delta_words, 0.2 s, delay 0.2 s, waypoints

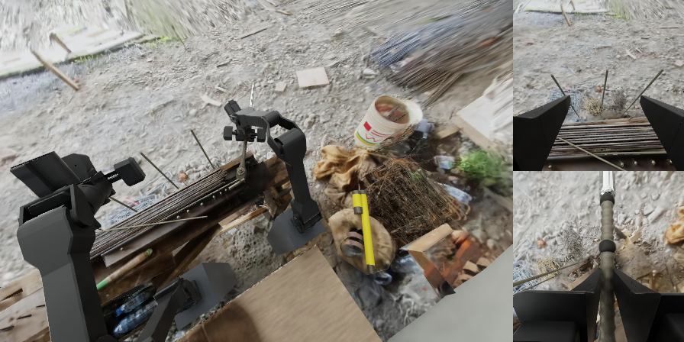R -46 752 536, 0 95 32, 100 2 -5, 9. L -387 458 207, -36 65 67, 87 -2 49, 86. Camera 747, 1 90 44, 100 -1 0

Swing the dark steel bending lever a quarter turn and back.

R left 98 down 18 near 20 tipnear 4 ccw 24 tipright 2 close 9 L right 0
